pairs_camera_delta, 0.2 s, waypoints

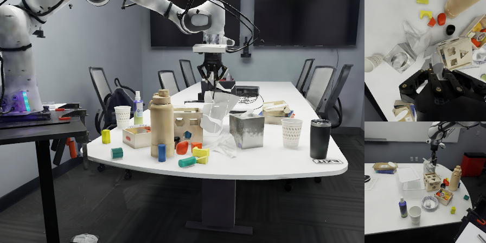R 128 -152 1444, -2 97 23, -93 -10 35, 23. Camera 403, -1 -98 -20

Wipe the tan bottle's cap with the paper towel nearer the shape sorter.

position x=+7 y=+47 z=+3 rotation rx=-1.5 ry=-3.3 rz=-2.2 grip=-23
